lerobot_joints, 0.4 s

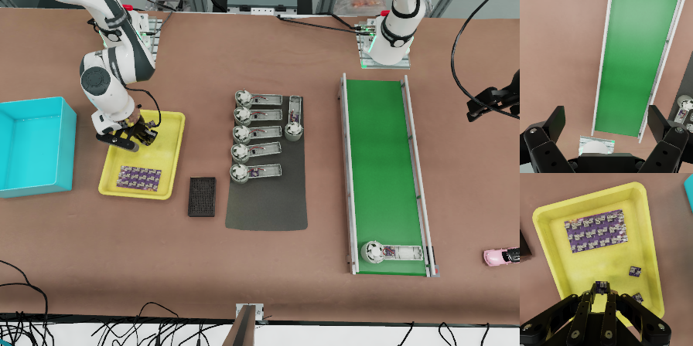R joints 25 10 -6 -144 2 153 34, 439 -374 60, 0 -1 -100, -30 -95 1, 25. L joints -2 2 -1 -87 3 86 -11, 551 508 466, -4 5 -100, 12 -99 -6, 88. Camera 885 23 1039, -32 0 -95, -2 100 1
{"right_j1.pos": 25.3, "right_j2.pos": 9.7, "right_j3.pos": -6.2, "right_j4.pos": -143.6, "right_j5.pos": 2.5, "right_j6.pos": 152.8, "right_j7.pos": 34.3, "right_grip.pos": 28, "left_j1.pos": -1.6, "left_j2.pos": 2.2, "left_j3.pos": -0.5, "left_j4.pos": -87.1, "left_j5.pos": 2.7, "left_j6.pos": 85.9, "left_j7.pos": -10.7, "left_grip.pos": 100}

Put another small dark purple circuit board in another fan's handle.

{"right_j1.pos": 36.8, "right_j2.pos": 14.4, "right_j3.pos": -1.1, "right_j4.pos": -127.4, "right_j5.pos": -10.8, "right_j6.pos": 136.8, "right_j7.pos": 48.8, "right_grip.pos": 0, "left_j1.pos": -1.6, "left_j2.pos": 2.2, "left_j3.pos": -0.5, "left_j4.pos": -87.1, "left_j5.pos": 2.7, "left_j6.pos": 85.9, "left_j7.pos": -10.7, "left_grip.pos": 100}
